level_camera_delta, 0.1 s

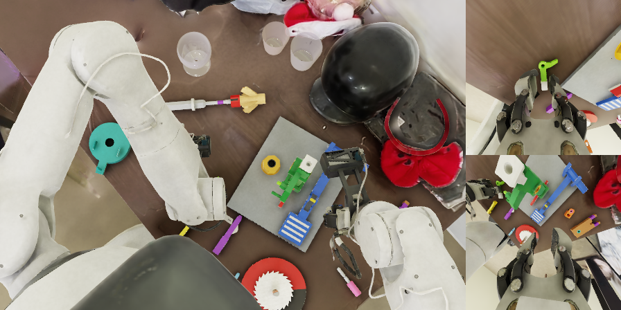R 196 1035 79, -17 96 24, 97 13 19, 29. L -59 1235 137, 2 98 18, 100 -3 4, 20. Camera 1264, 0 98 17, 100 0 0

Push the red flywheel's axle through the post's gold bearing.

R482508483496500500501 L502482500498502498501
